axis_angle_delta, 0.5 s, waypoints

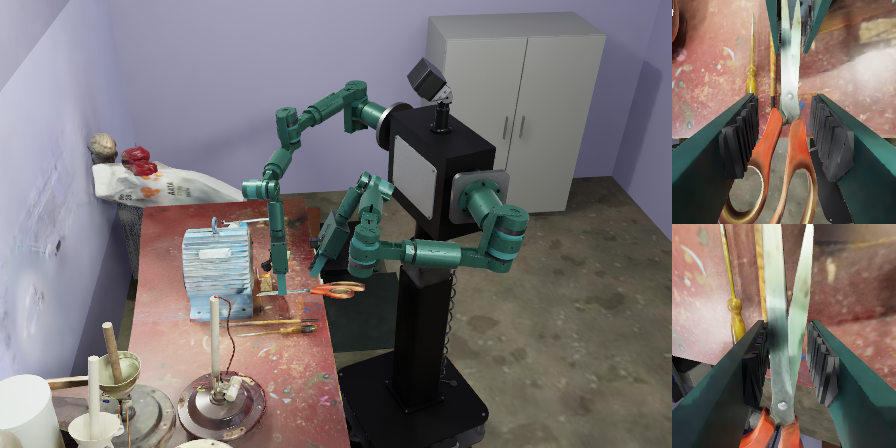R 514 59 86, 7 29 -95, -29 -91 -30, 26. L 421 82 143, 54 8 -84, -31 -91 -28, 35. Base. Head -19 52. Camera 959 1448 1306, -33 -75 -56, -91 41 0

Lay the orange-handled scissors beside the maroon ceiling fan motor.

right position: 0.0 0.6 -0.1; rotation: 0.29 -0.01 -0.96 0.9; gripper: 0.0
left position: 0.0 0.0 0.0; gripper: 3.4
base: 0.0 0.0 0.0
head: 0.1 -0.2
